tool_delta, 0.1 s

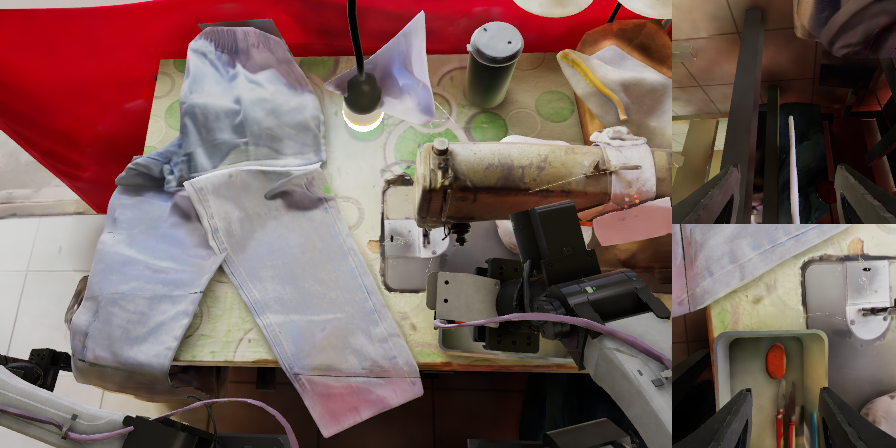R 128 724 191, -36 90 24, 9 -22 97, 33. L -510 1016 134, 56 82 -6, 12 -1 99, 49. Camera 859, -6 92 39, 100 6 0

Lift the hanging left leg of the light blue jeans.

R500500500500500500501 L488505530496489494501
